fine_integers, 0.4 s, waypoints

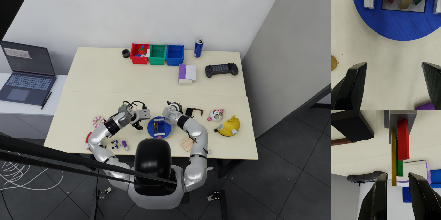R 429 -94 88, 62 -33 -71, 47 88 0, 21. L 309 109 103, 7 -31 -95, -99 -16 -2, 56. Camera -110 -47 1058, 47 3 -88, 2 -100 -2
42886,-9390,8798,5786,23037,-2328,2103,30899,10940,10288,22205,-18938,3787,5642

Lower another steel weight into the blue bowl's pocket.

42806,-9777,8384,5751,23034,-2469,0,30910,10922,10277,22210,-18937,3788,5668
